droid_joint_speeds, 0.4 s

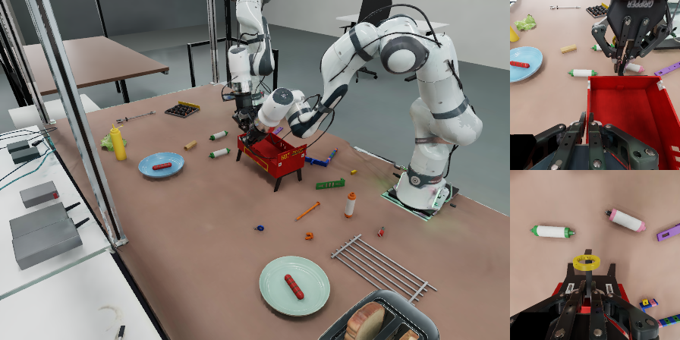R joints 23 -5 26 -150 17 154 128, 301 -163 142, 1 19 -98, -100 5 0, 10. L joints -21 28 -35 -119 -44 167 85, 380 -51 137, -3 -60 -80, -100 5 0, 5. Camera 1126 908 806, -53 -65 -55, -78 63 0

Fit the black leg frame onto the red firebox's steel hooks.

[0.00, 0.00, 0.00, 0.00, 0.00, 0.00, 0.00, 1.00, 0.00, 0.00, 0.00, 0.00, 0.00, 0.00, -0.01, 1.00]
